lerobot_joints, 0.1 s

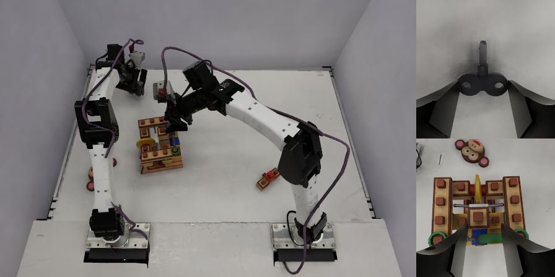R joints 44 119 111 -37 -42 -32, 301 140 230, -13 85 -51, 99 16 2, 44. L joints 4 147 131 -42 13 23, 594 326 44, 52 -17 -84, -32 -95 0, 66. Camera -167 21 965, 49 -1 -87, 0 -100 1
{"right_j1.pos": 44.1, "right_j2.pos": 118.5, "right_j3.pos": 111.2, "right_j4.pos": -36.9, "right_j5.pos": -42.5, "right_j6.pos": -32.2, "right_grip.pos": 48, "left_j1.pos": 4.1, "left_j2.pos": 146.5, "left_j3.pos": 131.2, "left_j4.pos": -41.8, "left_j5.pos": 12.7, "left_j6.pos": 22.9, "left_grip.pos": 71}

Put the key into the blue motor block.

{"right_j1.pos": 41.1, "right_j2.pos": 111.2, "right_j3.pos": 102.5, "right_j4.pos": -34.3, "right_j5.pos": -41.6, "right_j6.pos": -33.3, "right_grip.pos": 48, "left_j1.pos": 0.6, "left_j2.pos": 139.6, "left_j3.pos": 124.5, "left_j4.pos": -35.5, "left_j5.pos": 12.4, "left_j6.pos": 13.8, "left_grip.pos": 27}
